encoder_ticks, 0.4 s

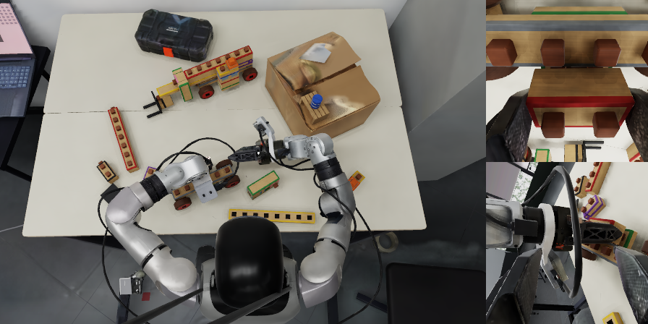R joints -72 -35 30 31 89 72 31, 325 27 173, 0 96 -26, 49 -23 -84, 57. L joints -87 62 -81 -6 20 -10 -72, 313 140 74, 23 10 -97, -41 91 0, 63. Camera 14 3 1034, 32 0 -95, -2 -100 -1
1231,1646,2386,2405,3056,2864,2403,57,1057,2756,1121,1980,2270,1936,1223,63

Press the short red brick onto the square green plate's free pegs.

1231,1646,2386,2405,3056,2864,2403,58,1069,2751,1113,1978,2285,1941,1235,23
